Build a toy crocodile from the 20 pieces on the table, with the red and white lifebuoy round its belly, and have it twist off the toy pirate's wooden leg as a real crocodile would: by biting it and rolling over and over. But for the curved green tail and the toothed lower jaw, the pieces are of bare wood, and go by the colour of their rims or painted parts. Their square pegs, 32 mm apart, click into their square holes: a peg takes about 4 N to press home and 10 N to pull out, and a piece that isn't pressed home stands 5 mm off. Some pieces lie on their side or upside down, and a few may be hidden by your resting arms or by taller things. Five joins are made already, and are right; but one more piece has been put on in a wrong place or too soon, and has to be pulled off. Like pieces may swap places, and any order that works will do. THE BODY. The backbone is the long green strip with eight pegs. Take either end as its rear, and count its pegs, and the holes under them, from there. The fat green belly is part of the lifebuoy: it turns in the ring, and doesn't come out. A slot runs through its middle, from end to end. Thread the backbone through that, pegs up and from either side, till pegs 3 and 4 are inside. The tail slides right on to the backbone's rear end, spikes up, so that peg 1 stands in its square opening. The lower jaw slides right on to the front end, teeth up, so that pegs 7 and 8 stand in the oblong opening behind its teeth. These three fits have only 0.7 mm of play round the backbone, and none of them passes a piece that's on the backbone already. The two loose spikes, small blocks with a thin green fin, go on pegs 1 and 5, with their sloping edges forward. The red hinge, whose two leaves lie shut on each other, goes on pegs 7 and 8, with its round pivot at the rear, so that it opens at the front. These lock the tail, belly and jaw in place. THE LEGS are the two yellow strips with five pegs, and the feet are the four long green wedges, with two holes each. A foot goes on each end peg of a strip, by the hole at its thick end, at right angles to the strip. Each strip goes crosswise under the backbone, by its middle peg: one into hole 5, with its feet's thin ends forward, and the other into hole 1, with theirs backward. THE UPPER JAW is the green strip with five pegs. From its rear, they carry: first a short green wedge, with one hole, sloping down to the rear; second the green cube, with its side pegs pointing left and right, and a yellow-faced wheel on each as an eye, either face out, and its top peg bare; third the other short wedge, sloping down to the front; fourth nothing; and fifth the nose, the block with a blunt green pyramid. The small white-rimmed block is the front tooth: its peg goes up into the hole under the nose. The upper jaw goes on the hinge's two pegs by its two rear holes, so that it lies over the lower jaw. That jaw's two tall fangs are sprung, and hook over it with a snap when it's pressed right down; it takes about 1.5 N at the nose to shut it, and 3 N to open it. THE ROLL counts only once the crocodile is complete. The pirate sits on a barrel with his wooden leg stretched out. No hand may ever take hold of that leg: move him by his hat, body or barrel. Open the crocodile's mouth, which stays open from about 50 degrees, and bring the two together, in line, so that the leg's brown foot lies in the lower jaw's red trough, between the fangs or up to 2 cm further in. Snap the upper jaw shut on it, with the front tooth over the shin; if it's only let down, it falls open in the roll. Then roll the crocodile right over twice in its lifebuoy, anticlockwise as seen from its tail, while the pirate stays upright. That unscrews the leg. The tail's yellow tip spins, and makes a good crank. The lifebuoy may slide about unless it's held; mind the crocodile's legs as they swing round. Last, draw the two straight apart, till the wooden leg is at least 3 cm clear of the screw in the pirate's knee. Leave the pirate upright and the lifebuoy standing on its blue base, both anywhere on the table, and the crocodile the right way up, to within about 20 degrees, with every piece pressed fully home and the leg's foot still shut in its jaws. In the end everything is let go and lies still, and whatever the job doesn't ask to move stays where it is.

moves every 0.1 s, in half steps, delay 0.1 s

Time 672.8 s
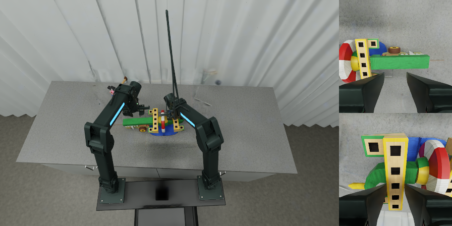C562 R506743371499597524400501493031 L449724364501600500400501496039

R499496518508502503490
R499496518508502503490
R499498518508502503490
R501500518508502503490
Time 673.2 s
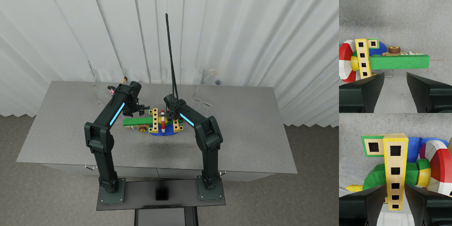C562 R506746371499597524400501493031 L449724364501600500400501496039

R501494518508502503490
R501488518508502503490
R501484518508502503490
R501484518508502503490
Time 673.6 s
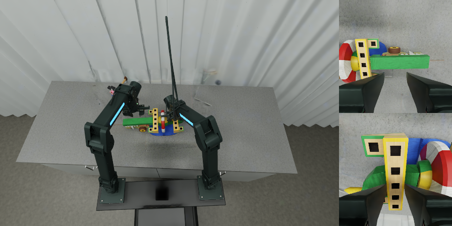C562 R506747371500597524400501493031 L449724364501600500400501496039

R501484518508502503490
R501486516508502503490
R499488512
R500492506
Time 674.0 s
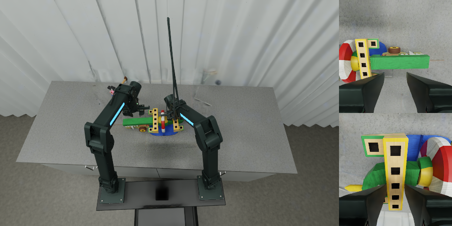C562 R506746373499596527400500494031 L449724364501600500400501496039

R500496502
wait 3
R500502502
R500506502498500500490
R500508502
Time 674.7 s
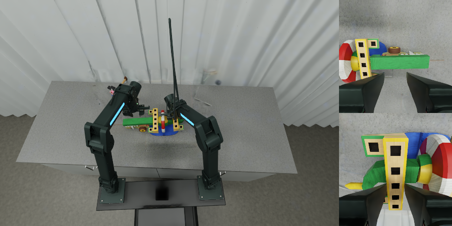C562 R506746374498596528400500494031 L449724364501600500400501496039

R500510498
R500512496
R500514496
R500516496
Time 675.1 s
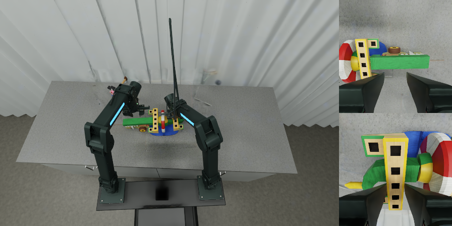C562 R506746374498596528400500495031 L449724364501600500400501496039

R500516496
R500516496
R500516496
R500514496
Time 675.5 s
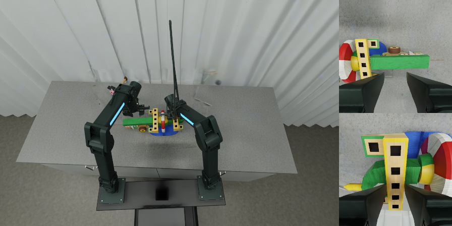C562 R506747374499596528400500495031 L449724364501600500400501496039

R498510496
R498508496
R498508496
R498508496
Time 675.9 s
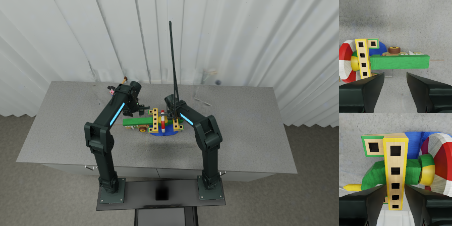C562 R506748374499596528400500495031 L449724364501600500400501496039

R498508496
R498506496
R498504496
R498504496
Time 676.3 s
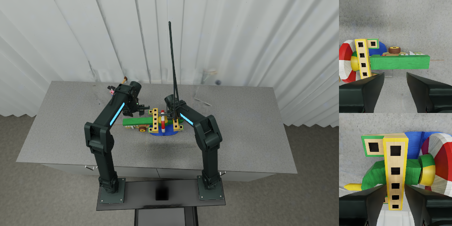C562 R506748374499596528400500495031 L449724364501600500400501496039

R498504496
R500504496
R500504496
R500504496
